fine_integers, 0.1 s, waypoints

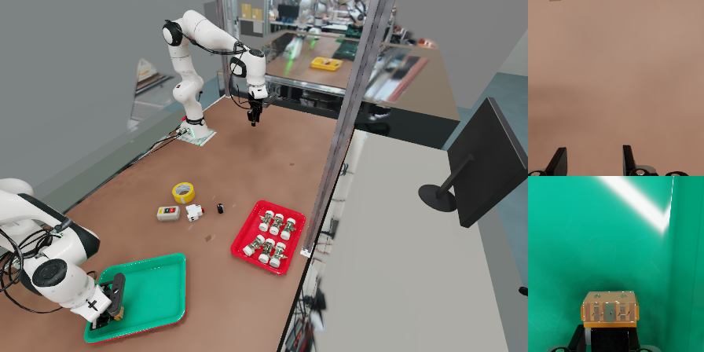R 426 -572 44, -2 -1 -100, 64 -77 0, 35. L 521 412 307, -1 0 -100, -1 -100 0, 46. Camera 1007 -563 968, -29 65 -70, 91 42 2
42622,-57192,4425,29542,10633,-287,3486,52125,41249,30709,31375,-200,-188,4621

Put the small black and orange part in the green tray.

43380,-57481,3989,29827,9995,-60,5,52125,41251,30704,31275,-213,-219,4562
